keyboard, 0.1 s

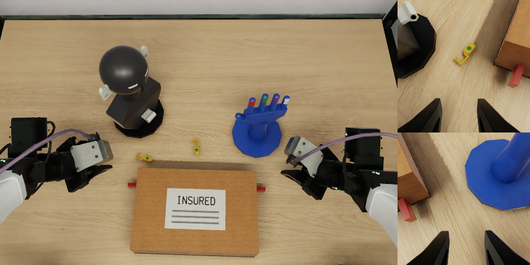R 216 798 264, -57 73 38, 49 -8 87, 32. L -211 791 274, 61 71 34, 38 11 -92, 33. Camera 871, 1 92 40, 100 -1 0

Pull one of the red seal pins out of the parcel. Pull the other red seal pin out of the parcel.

R> a4 r1 s4 k1 q3 l1 L> d4 f1 s4 k1 e3 j1 x1
